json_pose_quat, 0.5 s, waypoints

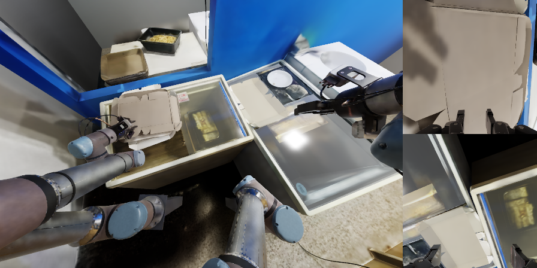R 366 -364 416, 47 -1 -88, 1 100 -1, 88. L 473 454 152, 77 -12 -63, 64 8 77, 30. Camera 99 15 749, 46 2 -89, 2 -100 -1
{"right": {"position": [0.366, -0.364, 0.416], "rotation": [0.245, 0.006, 0.970, -0.006], "gripper": 0.088}, "left": {"position": [0.473, 0.454, 0.152], "rotation": [0.350, 0.631, 0.645, 0.252], "gripper": 0.030}}

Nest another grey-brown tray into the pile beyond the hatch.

{"left": {"position": [0.373, 0.417, 0.135], "rotation": [0.373, 0.651, 0.617, 0.237]}}
